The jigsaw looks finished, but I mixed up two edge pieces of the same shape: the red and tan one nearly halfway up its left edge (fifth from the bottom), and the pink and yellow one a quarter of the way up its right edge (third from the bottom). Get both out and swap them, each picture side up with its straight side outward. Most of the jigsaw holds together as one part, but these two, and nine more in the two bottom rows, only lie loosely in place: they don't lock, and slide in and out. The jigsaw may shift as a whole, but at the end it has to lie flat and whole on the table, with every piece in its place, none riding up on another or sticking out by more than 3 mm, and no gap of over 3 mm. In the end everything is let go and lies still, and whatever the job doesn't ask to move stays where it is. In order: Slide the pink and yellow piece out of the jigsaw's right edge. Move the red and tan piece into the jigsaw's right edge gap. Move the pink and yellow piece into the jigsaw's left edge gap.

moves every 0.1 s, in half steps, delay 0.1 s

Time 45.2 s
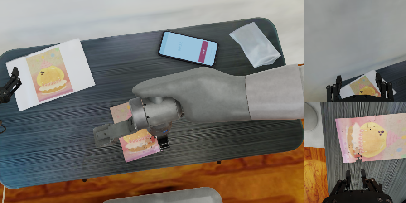C574 R505729298506600501473501596022e575631297 L419682325513528595599501486071e442707205

R490524501503502494500e460494502
R490522497501502494500e464490500
R494516503
R494512503
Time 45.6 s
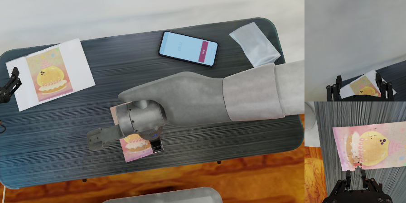C574 R503733297510599502474501596022e567630297 L419682325513528595599501486071e442707205

R494512499500500498500
R496512498e470478497
R500514500e470470497
R503510514
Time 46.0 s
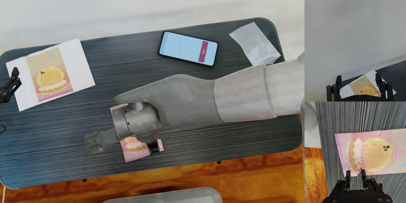C574 R502736296511599501473502596022e563629297 L419682325513528595599501486071e442707205

R501506508
R500502504
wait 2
R502504504502498498500
R504508504502494496500
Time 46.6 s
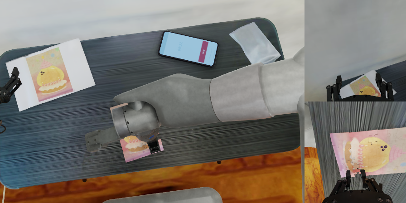C574 R502737297511599503473501596022e561627297 L419682325513528595599501486071e442707205

R502508504
R500506504e480476494
R500504502e480472494
R503500508
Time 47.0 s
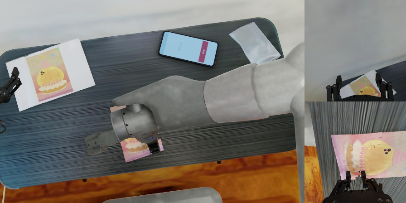C574 R502739297512599503471501596022e558625296 L419682325513528595599501486071e442707205

R503500506
R502500504
R502500502
hold
hold
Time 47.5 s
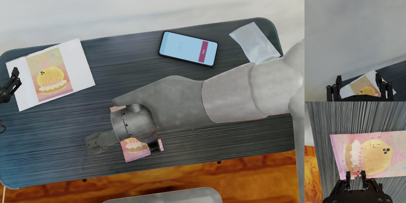C574 R502739297513599503471500596022e557624296 L419682325513528595599501486071e442707205

R502502502500500500494
R502502502500500500494
hold
hold
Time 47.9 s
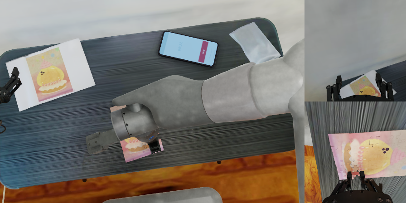C574 R502739298513599504471500596017e557624296 L419682325513528595599501486071e442707205

hold
hold
R500502498
R500504498
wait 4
R500502498500500500494
R500502498500500500494
hold
hold
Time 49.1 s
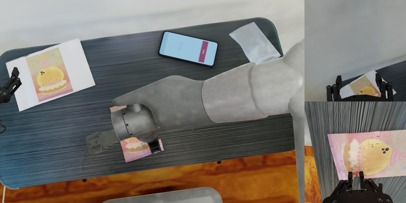C574 R502739298513599504471500596014e557624296 L419682325513528595599501486071e442707205

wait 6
R500496498
R500492498
R520482504500510498500
R533474511500518498500e520468496
R528476517502516498500e515462493
R526488521504510498500
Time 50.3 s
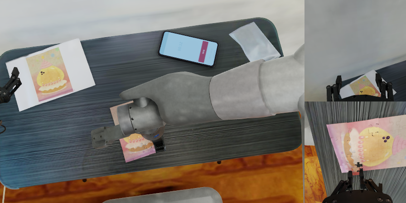C574 R506736298514599502479501598014e560621296 L419682325513528595599501486071e442707205

R523502512502510498500
R521506508500510498500
R516504504500508498500e494486495
R513502507500508498500e490480495
